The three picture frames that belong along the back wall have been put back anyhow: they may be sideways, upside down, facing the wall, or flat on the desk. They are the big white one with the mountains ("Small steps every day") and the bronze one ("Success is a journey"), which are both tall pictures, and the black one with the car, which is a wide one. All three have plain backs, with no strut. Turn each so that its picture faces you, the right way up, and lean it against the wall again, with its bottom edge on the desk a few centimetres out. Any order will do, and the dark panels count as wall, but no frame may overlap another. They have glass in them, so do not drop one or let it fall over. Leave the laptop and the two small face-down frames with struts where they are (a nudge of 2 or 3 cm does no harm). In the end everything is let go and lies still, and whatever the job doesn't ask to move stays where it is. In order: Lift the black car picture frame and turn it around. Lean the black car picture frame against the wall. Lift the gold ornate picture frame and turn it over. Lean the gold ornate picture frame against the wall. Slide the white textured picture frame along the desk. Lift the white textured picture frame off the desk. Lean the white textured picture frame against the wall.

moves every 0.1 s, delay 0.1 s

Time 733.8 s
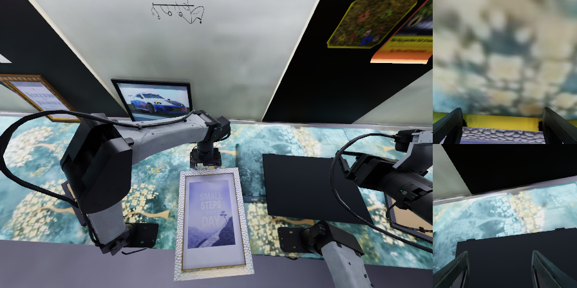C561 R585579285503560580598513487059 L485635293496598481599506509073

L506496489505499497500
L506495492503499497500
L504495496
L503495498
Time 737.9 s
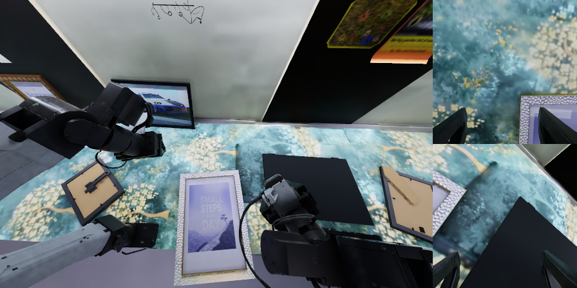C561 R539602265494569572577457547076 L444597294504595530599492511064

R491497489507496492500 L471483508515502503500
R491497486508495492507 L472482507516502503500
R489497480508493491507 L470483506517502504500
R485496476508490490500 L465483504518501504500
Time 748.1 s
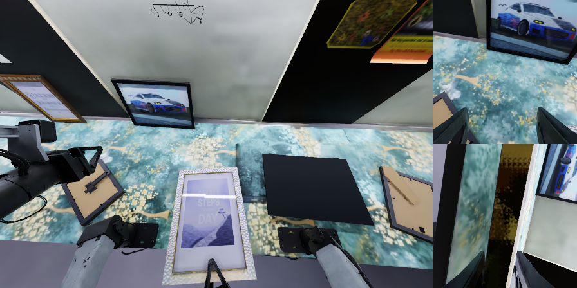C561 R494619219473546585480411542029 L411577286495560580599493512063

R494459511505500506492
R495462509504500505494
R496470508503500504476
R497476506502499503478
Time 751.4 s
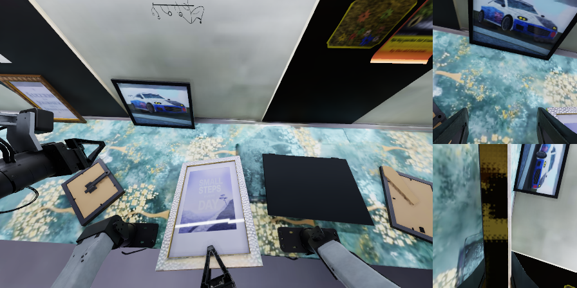C561 R494600231473542587482409538015 L415574288510566574598479506063

R492455531517495515490 L521506496489504483500
R493456534520496518490 L522507494489504483500
R494456537521497520490 L523504494489505483500
R496450540521499523490 L526504495488506481500
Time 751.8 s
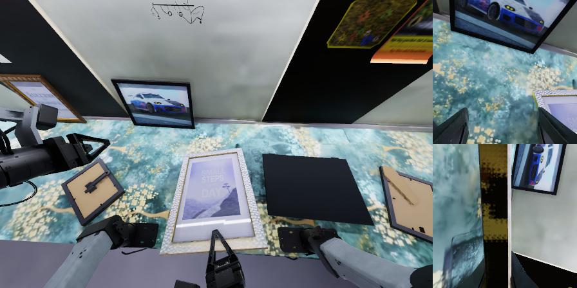C561 R497596240472542586485409539015 L419574288522569569594466504063

R497445540521501525490 L528504495487507479500
R495446531521502524490 L525504494488506482500
R497444532520506525490 L527503494487506481500
R501444535519509526490 L530501493486507479500
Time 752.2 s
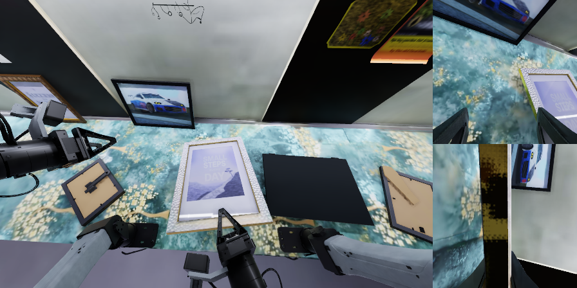C561 R500591251467539586492408538015 L425574289537571560588452503063

R501449530517510525490 L525501493488506483500
R505445534516512527490 L526500493487506481505
R505443536513513529490 L529500493485507480505
R506442539512513532490 L533497493484508477500
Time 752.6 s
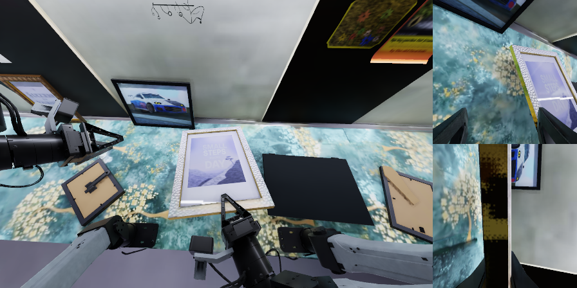C561 R501587259464533587498406534015 L430574290551569551580440504065

R507440539510513534490 L534496493482508476500
R502444529508510532490 L533495493482508475500
R498449519507507531490 L533493493481508474500
R495455511505506528490 L533492493481508474500
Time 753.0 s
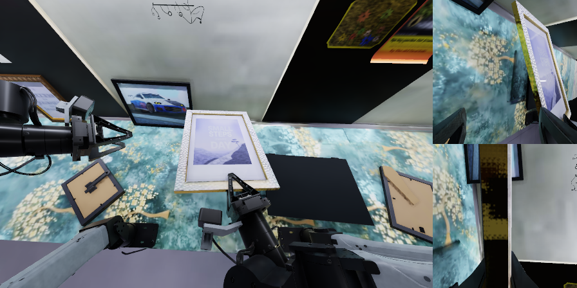C561 R505580270466524591509405528015 L438574292567563538567426506067

R495460506504506526490 L534491493481508474500
R496463505503506526490 L534490493481508474500
R497463505503507526490 L532489493481508475500
R498463505503507526490 L524491492485505480500
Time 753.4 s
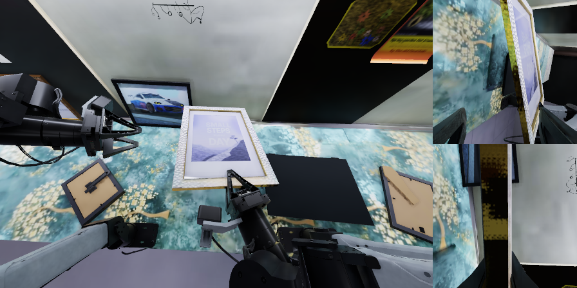C561 R504578271465522591509404527015 L446573293582552524550414512067

R499464505503507526490 L521491492486504482500
R499464505503507526490 L520491491487504484500
R499465505503507526490 L520494491485504484500
R499465505502508526490 L518496492485504486500
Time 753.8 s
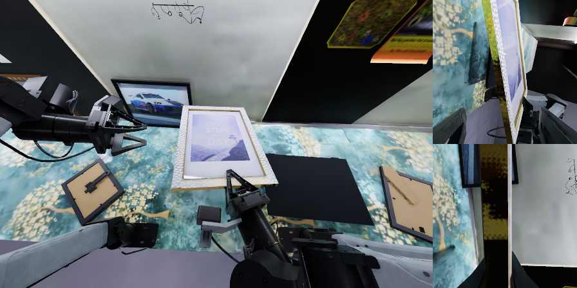C561 R504578271464522591509404527015 L451571293590541516539409515067

R500464505502508526490 L516496492485503487500
R500464505502508526490 L515497491485503487500
R500464505502508526490 L515498491485503487500
R500464505502508526490 L513499491486503489500
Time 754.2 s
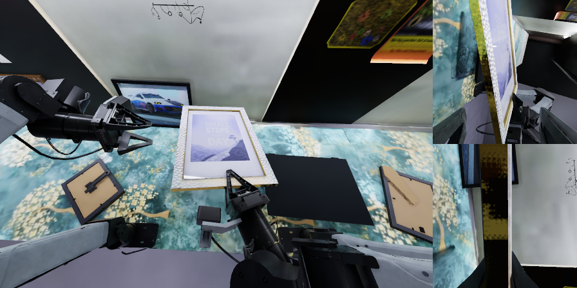C561 R504578271464522591509404527015 L455569294594533511530406518067

R500464505502508526490 L510500491487502491500
R500464505502508526490 L507501491488501493500
R500464505502508526490 L506501491489501495500
R500465505503508525490 L505502491489501495500
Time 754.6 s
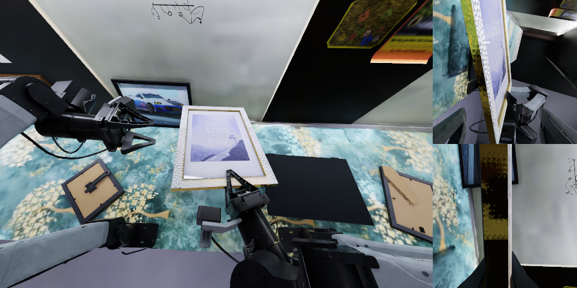C561 R503578271464522591510404527015 L456569294595529509527406520067

R500465505503507524490 L505502491489501496500
R500468504503507522490 L505502491489501496500
R500471504502506520490 L505502491489501496500
R499474503502505518490 L505502491490501496500
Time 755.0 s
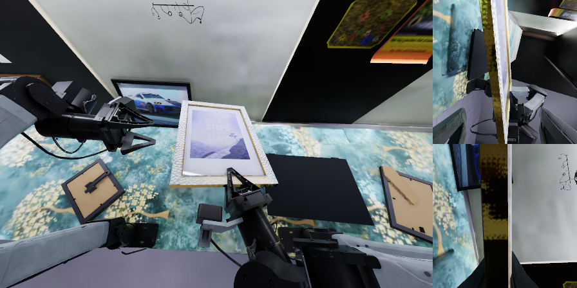C561 R504576271465519592517405526015 L456569294595529509527406520067

R498475503502504517490 L505502491490501496500
R498476503501504517490 L505502491490501496500
R498476502501504517490 L505503491490501496500
R498476502502504517490 L505502491490501496500
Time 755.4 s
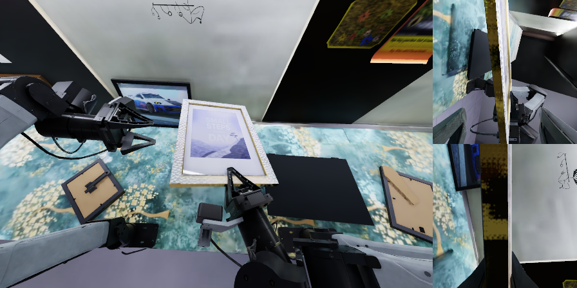C561 R504575271465518592518405526015 L456569294595529509527406521067

R498476502502504516490 L504502493491501496500
R498476502502504516490 L503502494492500497500
R498476502502504516490 L503502494492500497500
R498476502502504516490 L503502494493500497500
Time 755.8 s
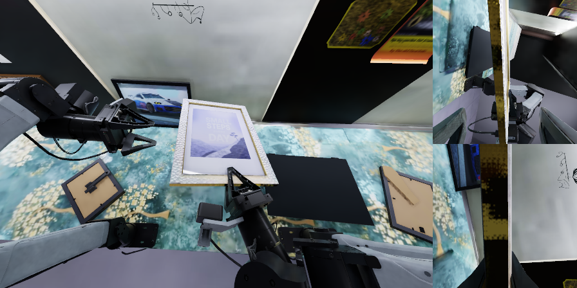C561 R504575271466518592518405526015 L457569293596528508525406523067

R498476502501504516490 L503501494493500497500
R498477502501504516490 L503501494493501498500
R498477502502504516490 L503501495494501498500
R498476502502503516490 L503501495494501498500
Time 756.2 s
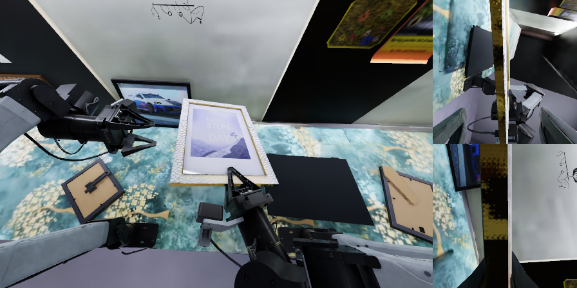C561 R504575271466518592519405526015 L457569293596528508525406524067

R498477502502503515490 L503501495494500498500
R498477502502503516490 L503501495494500498500
R498477502502503515490 L503501495494501498500
R498478502502504515490 L503501495495501498500
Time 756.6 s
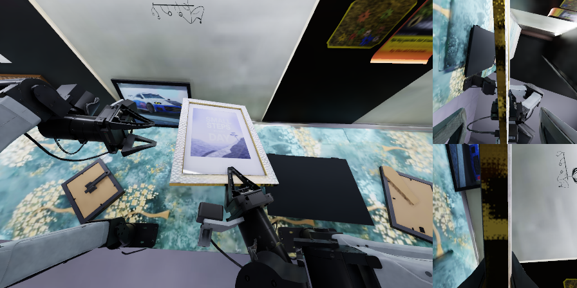C561 R504575271465518592519405526015 L457569293596528508525406525067

R498478502501504515490 L503501495495501498500
R498478502501504515490 L503501495495501498500
R497478502501503515490 L503500495495501498500
R497478502502503514490 L503500495495501498500
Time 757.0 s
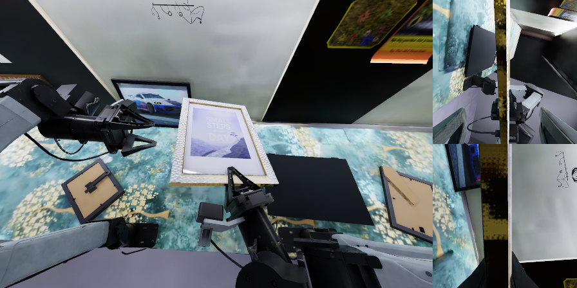C561 R504575271466518592520405526015 L457569293596528508525406524067

R497478502502503514490 L503501495495501498500
R497478502502503515490 L503501495495501498500
R497478502502503515490 L503501495495501498500
R497478502501503515490 L503501495495501498500
R497479502501503515490 L503501495495501498500
R497479502501503515490 L502501495495500498500
R498479502501503514490 L501501496496500498500
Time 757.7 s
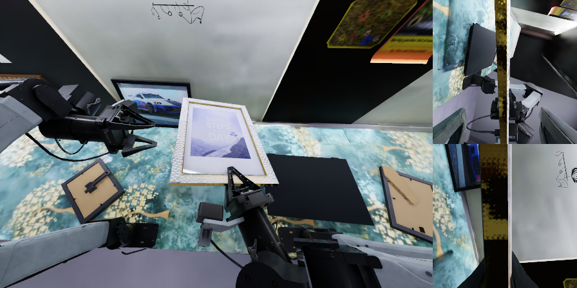C561 R504575271465518592520405525015 L457569292596527507525406526067

R498479502501503514490 L501501497497500499500
R498479502502503514490
R500500500500500500490 L500500500500500500500
hold
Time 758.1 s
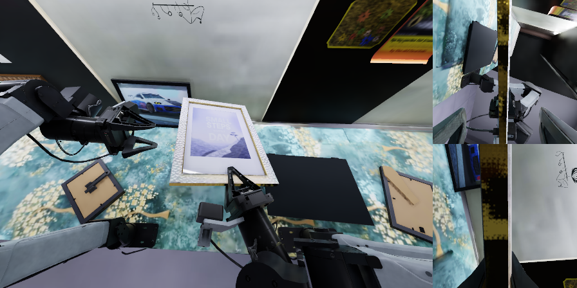C561 R504575271466518592519405525015 L458570292596526506524407527067

hold
R497493500500500506490
R495490500500500509490
R495489500500501510490
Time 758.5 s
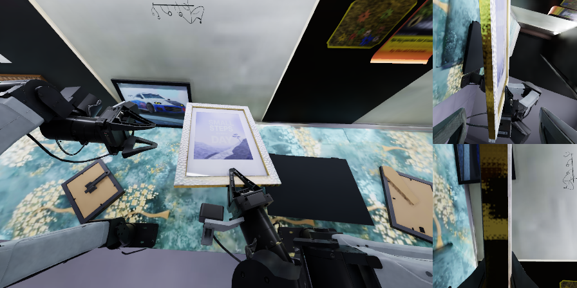C561 R505578271467521592511404526015 L458570292596526506524407527067

R495489500500501510490
R495488501500501510490
R495488501501501510490
R495488500501501510490
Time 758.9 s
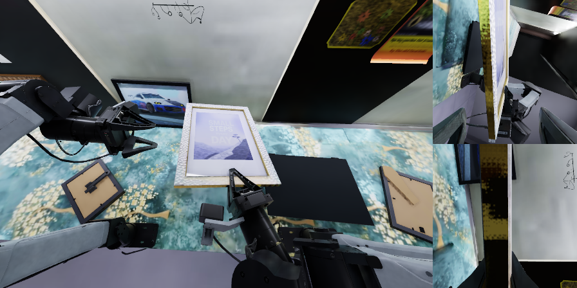C561 R505578271467521592511404526015 L458570292596526506524407527067

R495488500501500510490 L505504500500500498500
R494488500500500510490 L509507500500501496500
R494488500500500511490 L514511501500501494500
R493488500500500511490 L516509502502501493500
R494487500500500511490 L515507504504500492500
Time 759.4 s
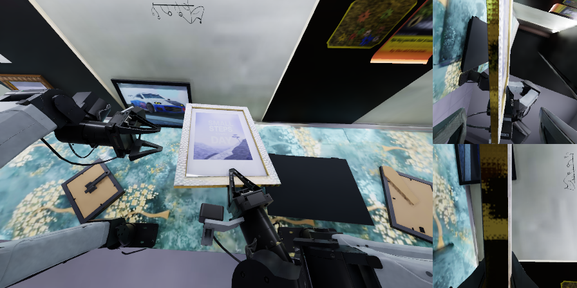C561 R505578271466521592511404526015 L461574291597523503521407530067

R494487500500500511490 L514504505505500492500
R494487500500501511490 L514500507505499494500
R495487500501501511490 L514496508505499496500
R495487501501501510490 L516493509505499498500
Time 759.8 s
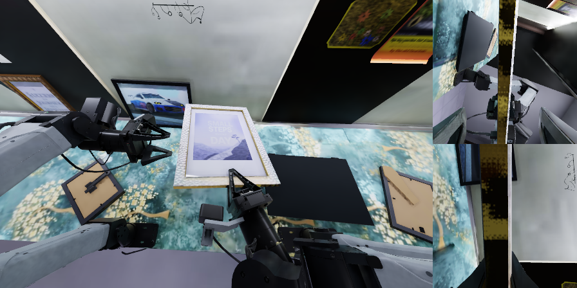C561 R505578271466521592511404527015 L466578290598517502516406531067

R495487501501501510490 L516492510505498499500
R495487501501501510490 L519495510504498499500
R495487501501501510490 L521497510505497500500
R495487501501501510490 L521497512505496501500
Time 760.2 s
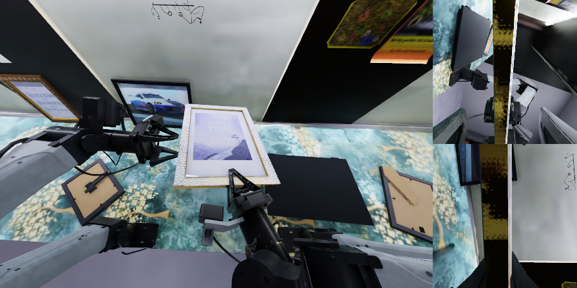C561 R505578271466521592511404527015 L471579289599515499514406531067

R495487501501501510490 L519494514506495501500
R495487501501501510490 L515493515507494501500
R495487501501501510490 L512493514507494500500
R496487501501501510490 L507494513507494500500
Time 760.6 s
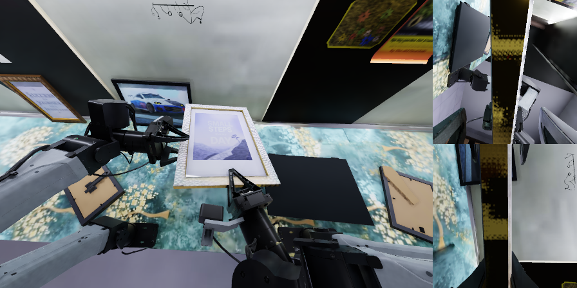C561 R505578271466521592512404527015 L478580289599515498515406532067

R496488501501501509490 L507494512506494500500
R497490501501501508490 L507494511506495500500
R498491501501501507490 L509495510506495500500
R498492501501502507490 L509496510506495500500
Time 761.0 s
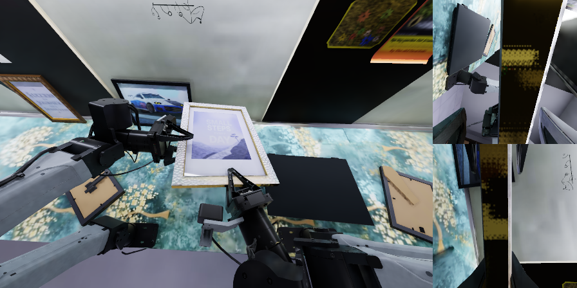C561 R504577271465520592514405526015 L480579290599515499515406531067

R499492501500502507490 L507497510506495500500
R499493501500502506490 L504497511505495500460
R499493501501502506490 L502497511505495500460
R499493501501502506490 L501497510505495500460
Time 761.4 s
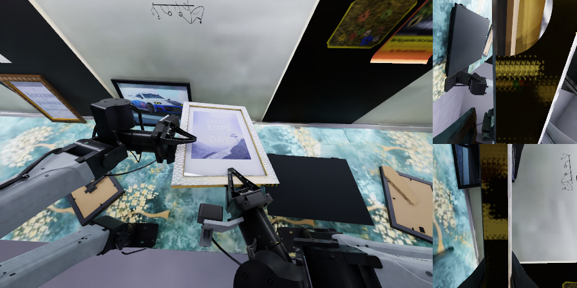C561 R504577271465520592514405526015 L482579290599515499515406530038

R499493501501502506490 L501497509505495500472
R499492501501502507490 L501498509504495501482
R499491501501502506490 L500500508502495501487
R499492501501502506490 L500500508501495501487
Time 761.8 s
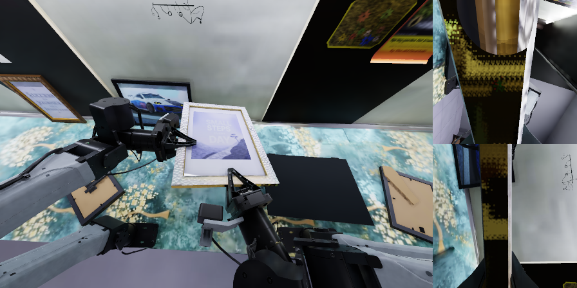C561 R504577271465520591514405527015 L482579291599514500514405527014

R499492501501502506490 L500500508501495501487
R499492501501502506490 L500500508501495501490
R499492501501502506490 L500500508501495501490
R499492501501502506490 L500500508501495501490
R499492501501502506490 L500500507501495501490
R499492501501502506490 L500499506501496501490
R499492501501502506490 L500500506500496502490
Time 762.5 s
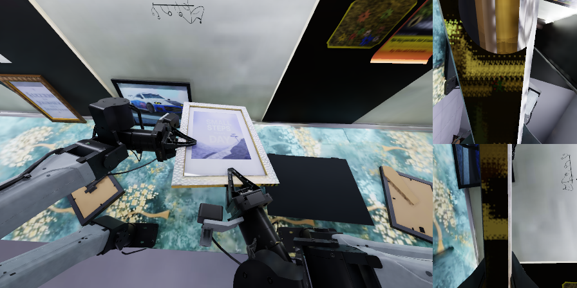C561 R504577271465520592514404526015 L482578291599514500513405526014

R499493500500502506490 L500500506500496502490
R499493500500501506490 L500500506500496502490
R499493501500502506490 L500500506500496502490
R499493500500502506490 L500500506500496502490
R499493500500501506490 L500500506500496502490
R499493500500501506490 L500500506500496502490
R499493500500502506490 L500500506500496502490
R499493500500501506490 L500500506500496502490
R499493500500501506490 L499501505500496501490
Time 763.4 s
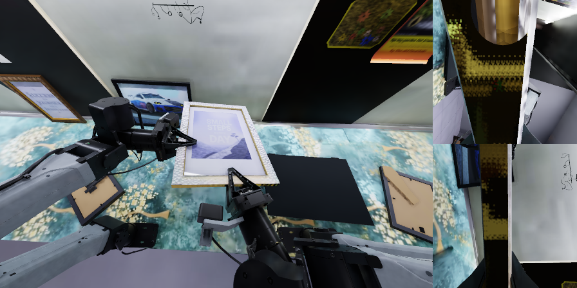C561 R504576271465520592514404526015 L482578291599514500514404526014

R498493500500501506490 L499501505500497501490
R498494500500501506490 L499502504
R498494500500501506490 L499502504
R498494500500501506490 L499502504
R498494500500501506490 L499502504
R498494500500501506490 L499502504
R498494500500501506490 L499502504
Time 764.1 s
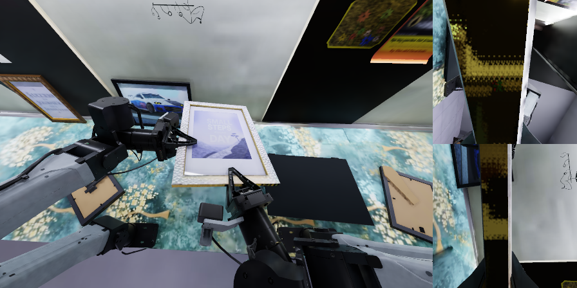C561 R504576271466520592514404526015 L483578291599515501514404526014

R498494500500501505490 L499502504
R498495500500501505490 L499502504
R498495500500501505490 L499502503
R498495500500501505490 L499502503
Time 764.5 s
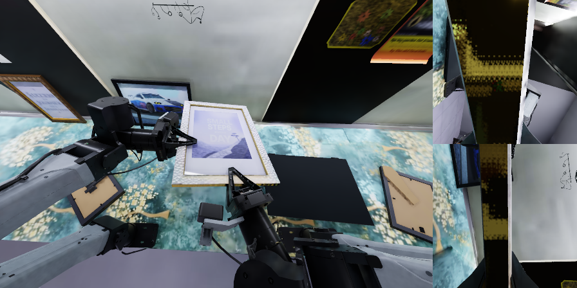C561 R504576271466519592515404525015 L483578291599515502514404526014

R499495501500501505490 L499502503
R499495501500501505490 L499502502
R499495501500501505490 L500502502
R498495500500501505490 L500502502
R499495500500501505490 L499502502
R499495500500501505490 L499502502
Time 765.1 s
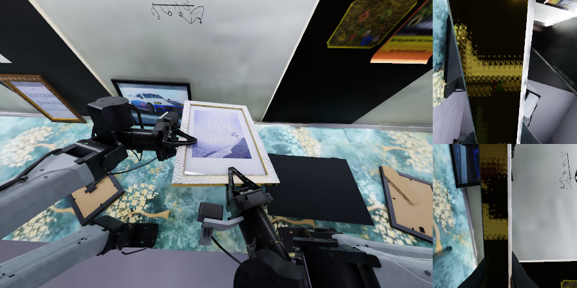C561 R504576272466519592515404525015 L483578291599515502514404526014

R499495500500501505490 L499502501
R499495500500501505490 L500502501
R497506498498498500540 L503495501503501499490
R495517497496496496540 L506488502508502497490
R498528486495492489535 L512480503515504494490
R500545474493488477507 L517462497526511489490
R505542467493488475500 L522457494530514487490
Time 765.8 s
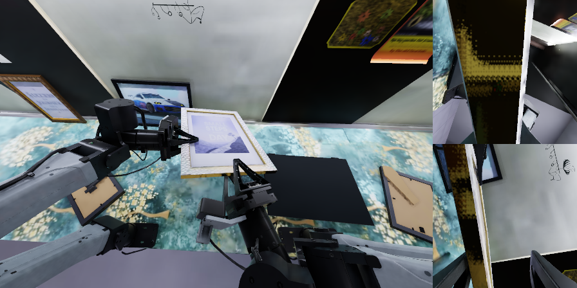C561 R504572270468514594529407523059 L484584296596523512517409539014

R511539467494490473500 L524453491530516485490
R517537473495493473500 L524452491529516485490
R521537477497496471500 L524451492529516484490
R523539481498497469500 L524451492528516484490
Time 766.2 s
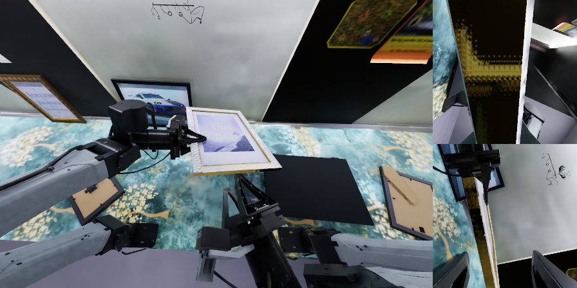C561 R505569261464514592533410527059 L489586298596524512518409537014

R525539484498498469500 L525449493529515484490
R528536486499498469500 L525446492529515484490
R530532488499499470500 L525443493530516483490
R533526490499500470500 L525441494530516483490
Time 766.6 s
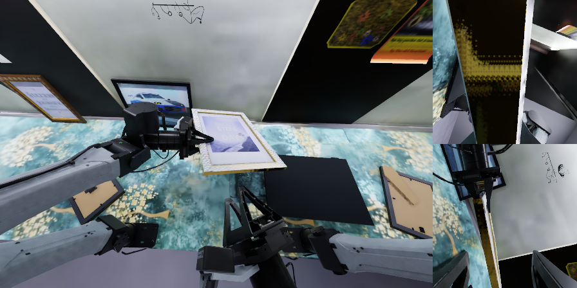C561 R505569257464515592533410528059 L494589299596525512518409538014

R535521492499502471500 L526438495531516482490
R543509500496504475500 L523435488535516481490
R550498508493506479500 L520432481538517480490
R548500511493505478500 L515431480537517480490
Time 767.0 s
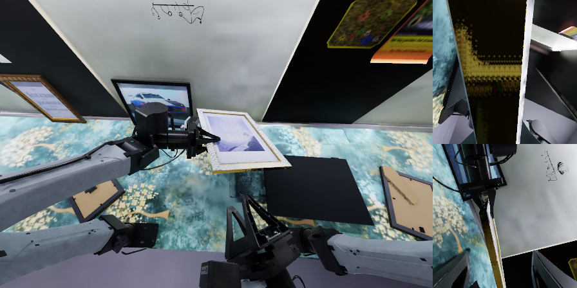C561 R507568253464516592538412530059 L499590300596525513519409537014

R547502513493505477500 L512433479536517481490
R553506518490506478500 L513435475541518481490
R557508523488507480500 L516435471546519481490
R552514520489506477500 L516435471546520481490
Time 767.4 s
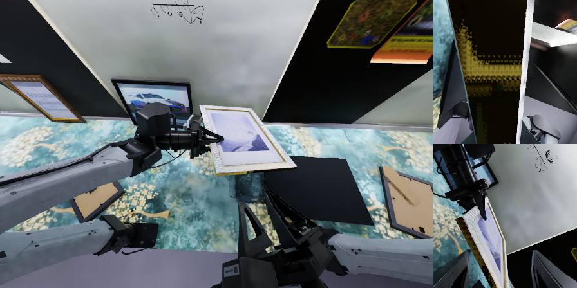C561 R513559256466517592551421534059 L502588299597522513518406530014

R553519522487507479500 L519435473549520481490
R552527523485507479500 L521435477551520480490
R545531518487505476500 L517436480547518480490
R544538517485505478500 L521436485549519480490
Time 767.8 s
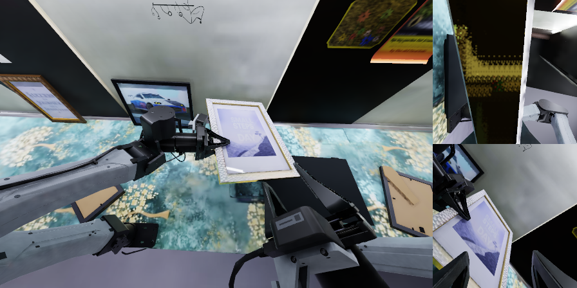C561 R527552266474521594568435534059 L507588296598519509518402511014

R542547516483504478500 L525433489552518480490
R534549511485502475500 L522431490549518480490
R523546502486497473500 L516428488544517479490
R510544493488492470500 L509426486539516478490
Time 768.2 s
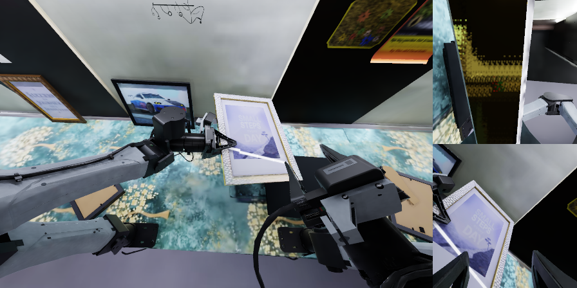C561 R536552272480524595578446530059 L511589297598520508520402497014

R506546492489492467500 L507428485536516478490
R508547492489492467500 L507429485534515479490
R509546493489493467500 L507430485534515479490
R522551502486498473500 L516430489541517479490
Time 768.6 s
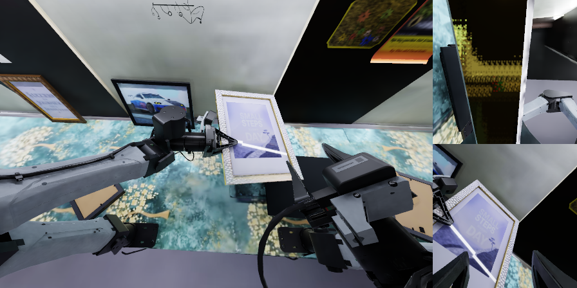C561 R535552272479525595578446531059 L511588297598519508520402494014

R522551502486498473500 L516430489540517479490
R518550499486496472500 L515430488539517479490
R511545493486492472500 L509429484536516479490
R508545491487491471500 L507429483535516479490
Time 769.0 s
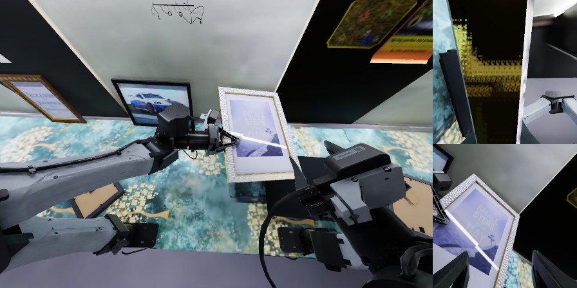C561 R539553274483526595581449528059 L514589299598519508520403489014

R507546491487491470500 L507429483534516479490
R508546491487491469500 L507429483533516479490
R508546491487492469500 L507429483533516479490
R509546491487492469500 L507429483533516479490
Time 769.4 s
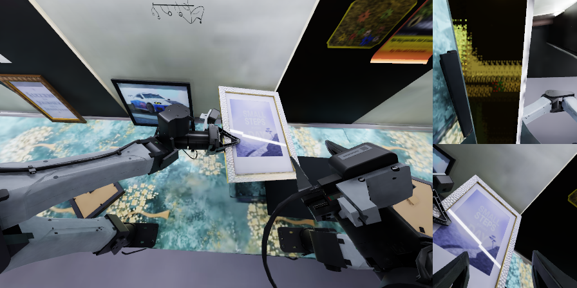C561 R538553274482526595581449529059 L514589299598519508520403488014

R509546491488492470500 L507429483533516479490
R510546492488492470500 L507429483533516479490
R510546492488492470500 L507429483533516479490
R521551500484497476500 L516431487539517479490
R520552500484497475500 L514440486536516481490
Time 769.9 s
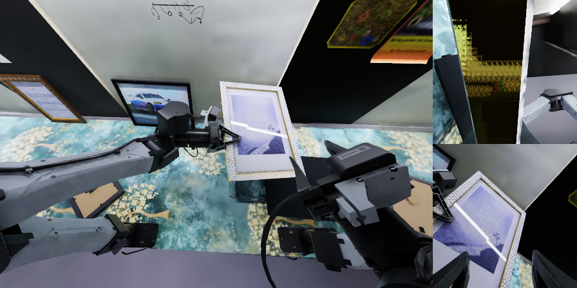C561 R538553274482526595581449529059 L515584300598516507517403481014

R528557505481500480500 L521453491537515483490
R531558505478500486500 L525469497536514487490
R535563507476501490500 L529481505536512489490
R532564504474500493500 L530484509537511490490
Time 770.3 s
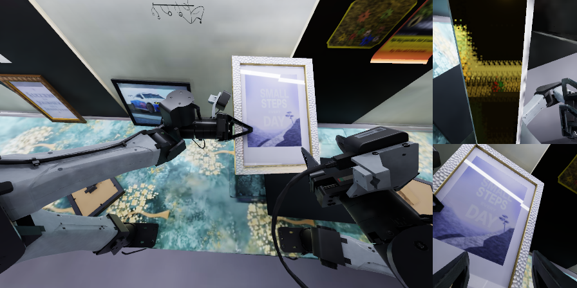C561 R549556280494528596589458518059 L522576302600507502508410457014

R525564499473497496500 L527481511539510488490
R518566496471494498500 L526476512540510487490
R514567493470493501500 L525473513541509486490
R510568490470491504500 L524472513541509486490
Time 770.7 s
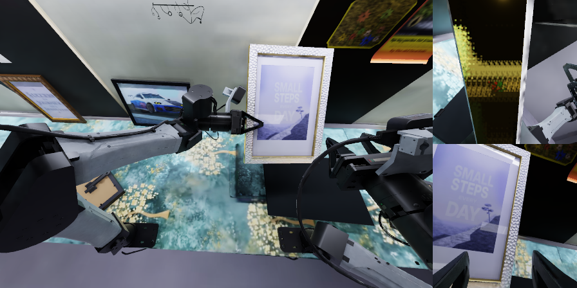C561 R566558285507532595597474501059 L531579310600507501506422437014

R503569488469490507500 L522472513541508486490
R499571488468489509500 L521474514541508486490
R496572487468488512500 L521476516541506486490
R495573487468488515500 L520478518540505486490
